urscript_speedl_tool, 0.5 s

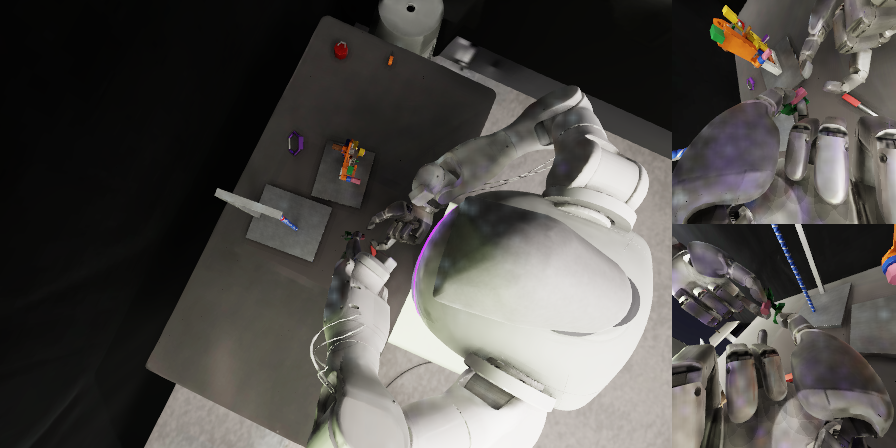R 94 953 63, -93 -25 -27, -24 -15 96, 26, tips -52 -69 199, -49 -101 198, -29 -70 100, -9 -76 95, 8 -85 85. L 54 930 54, 30 57 77, -8 82 -57, 9, tips -41 88 189, -41 105 190, -23 78 97, -4 79 90, 17 85 83. Camera 1089, 0 100 9, 100 0 0

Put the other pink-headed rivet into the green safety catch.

speedl(in_tool([0.016, 0.000, 0.006, -0.16, -0.25, 0.62]), a=5) # right
rq_move(178) # right
set_thumb([0.000, 0.000, 0.000]) # right
set_index([0.000, 0.000, 0.000]) # right
set_middle([0.000, 0.000, 0.000]) # right
set_ring([0.000, 0.000, 0.000]) # right
set_little([0.000, 0.000, 0.000]) # right
speedl(in_tool([0.000, 0.000, 0.000, 0.00, 0.00, 0.00]), a=5) # left
rq_move(255) # left
set_thumb([0.000, 0.000, 0.000]) # left
set_index([0.000, 0.000, 0.000]) # left
set_middle([0.000, 0.000, 0.000]) # left
set_ring([0.000, 0.000, 0.000]) # left
set_little([0.000, 0.000, 0.000]) # left
